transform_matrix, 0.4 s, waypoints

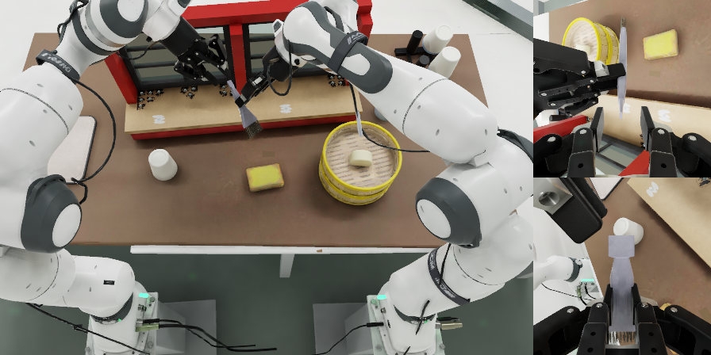R 431 45 286, -25 66 -70, 69 -38 -61, 20. L 466 97 336, -18 -60 -78, -9 80 -59, 40. Camera -175 -22 1135, 42 1 -91, 0 -100 -1
right matrix: 0.675 0.692 -0.254 0.431 0.643 -0.384 0.663 0.045 0.362 -0.611 -0.704 0.286; gripper: 0.020
left matrix: -0.979 -0.090 -0.182 0.466 0.038 0.800 -0.599 0.097 0.200 -0.593 -0.780 0.336; gripper: 0.040

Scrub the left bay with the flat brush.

right matrix: 0.675 0.692 -0.255 0.431 0.643 -0.383 0.663 0.045 0.361 -0.612 -0.704 0.286; gripper: 0.000
left matrix: -0.977 -0.083 -0.197 0.461 0.047 0.815 -0.577 0.076 0.209 -0.573 -0.792 0.307
